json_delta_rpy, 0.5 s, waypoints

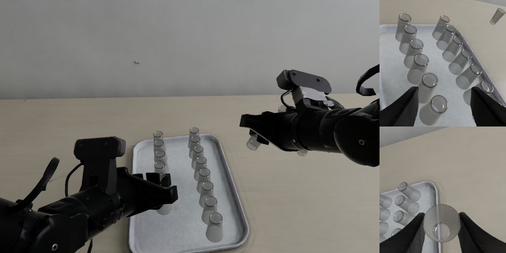R 389 -159 140, 73 28 -62, 6 -93 -36, 32. L 300 52 106, 76 -39 -52, -27 -91 31, 51. Camera 6 -21 462, 78 1 -63, 0 -100 -2

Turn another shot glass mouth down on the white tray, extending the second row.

{"right": {"position": {"x": -29.3, "y": 85.7, "z": 20.6}, "rotation": {"roll": 30.9, "pitch": 8.9, "yaw": -4.4}, "grip": 0.29}, "left": {"position": {"x": 42.5, "y": 1.0, "z": 41.6}, "rotation": {"roll": -30.0, "pitch": 14.4, "yaw": 7.5}}}
